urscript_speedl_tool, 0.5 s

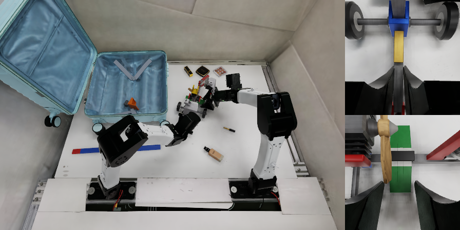R 163 816 560, -83 49 26, 31 2 95, 50. L 72 824 441, 26 55 80, 95 1 -32, 14. Camera 850, -1 86 51, 100 1 0

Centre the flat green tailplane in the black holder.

speedl(in_tool([0.000, 0.001, 0.000, 0.00, -0.01, 0.00]), a=5) # right
rq_move(120) # right
speedl(in_tool([0.000, 0.000, 0.000, 0.00, 0.00, 0.00]), a=5) # left
rq_move(255) # left
